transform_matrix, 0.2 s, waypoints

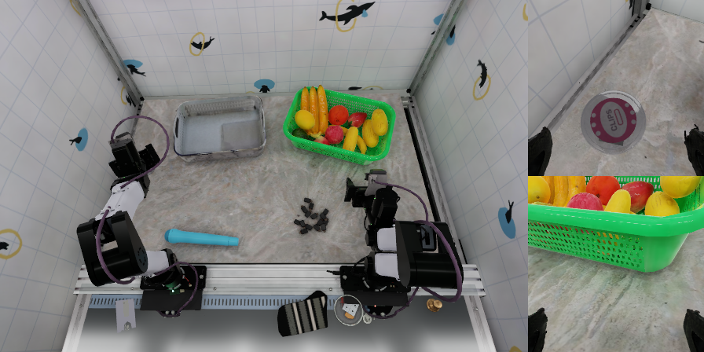R 299 -299 71, 93 6 -36, 3 -100 -8, 92. L 361 449 149, 73 41 -55, 50 -87 1, 91. Camera -176 -29 971, 48 5 -87, 2 -100 -5
right matrix: 0.361 0.034 0.932 0.299 -0.066 -0.996 0.062 -0.299 0.930 -0.084 -0.357 0.071; gripper: 0.092
left matrix: 0.474 0.499 0.726 0.361 0.281 -0.867 0.412 0.449 0.835 0.009 -0.551 0.149; gripper: 0.091

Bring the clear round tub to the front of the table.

right matrix: 0.356 0.030 0.934 0.299 -0.068 -0.996 0.058 -0.298 0.932 -0.084 -0.352 0.071
left matrix: 0.488 0.517 0.704 0.348 0.296 -0.856 0.423 0.444 0.821 0.002 -0.570 0.140; gripper: 0.092
